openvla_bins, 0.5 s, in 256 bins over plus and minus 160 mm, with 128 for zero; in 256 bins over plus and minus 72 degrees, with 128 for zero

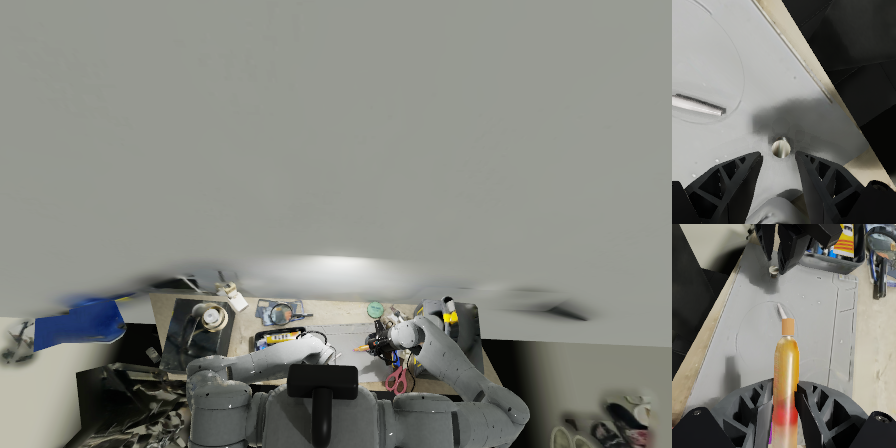R 118 438 1328, -52 42 74, -23 -91 36, 17. L -71 519 1369, -1 49 87, -61 69 -40, 25. Camera 1485, 1 -50 -87

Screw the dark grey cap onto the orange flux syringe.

128 128 128 128 128 128 0 127 133 135 128 128 128 83
